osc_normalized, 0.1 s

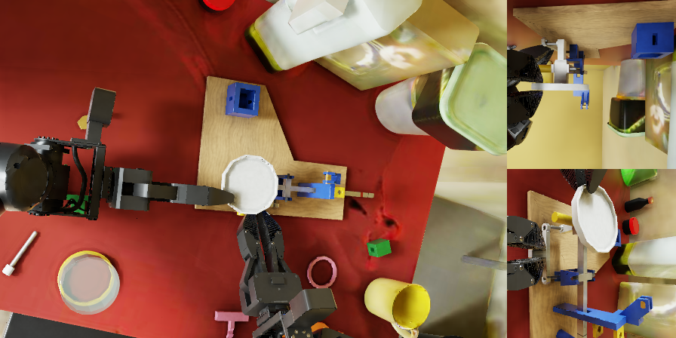R 407 -1 29, 81 22 -54, 22 -97 -7, 9. L 413 80 98, 20 -98 0, 0 0 100, 9. Camera 366 336 868, 12 -35 -93, 28 -89 37

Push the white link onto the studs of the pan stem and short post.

[0.002, 0.000, -0.003, 0.000, 0.000, 0.000, 1.00, 0.000, 0.000, 0.000, 0.000, 0.000, 0.000, 1.00]
